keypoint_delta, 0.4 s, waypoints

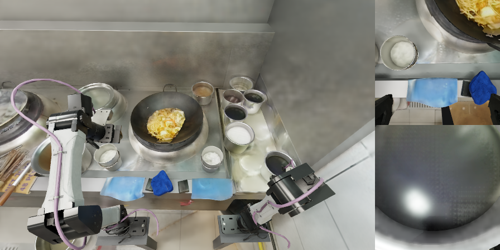R 477 827 326, 12 75 65, 98 1 -19, 86. L -316 551 398, 1 89 46, 100 -1 -1, 90. Camera 917, 0 77 64, 100 -1 0

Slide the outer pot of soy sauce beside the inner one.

R498509513496504498505503495 L500500500
